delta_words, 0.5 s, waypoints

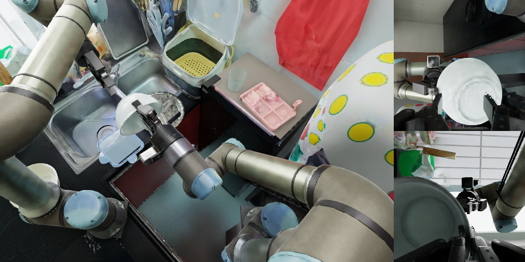R -167 537 379, -66 -7 75, 4 -100 -5, 8. L -257 548 451, 62 34 -71, -22 94 25, 60. Camera 970, 1 88 48, 100 -1 0

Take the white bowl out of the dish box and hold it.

R right 0 close 8 L left 2 up 3 away 3 tipaway 0 open 1
